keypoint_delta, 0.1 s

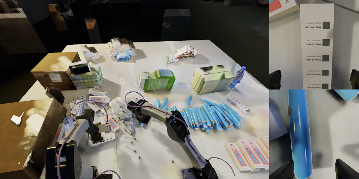R 65 818 458, 25 95 18, 81 -10 -58, 45. L -249 792 334, 23 97 8, 30 1 -95, 76. Camera 882, -2 71 70, 100 2 0

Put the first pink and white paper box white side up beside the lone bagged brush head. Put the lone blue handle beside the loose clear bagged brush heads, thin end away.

R501513502475493519486506519 L500527499501499495499500503
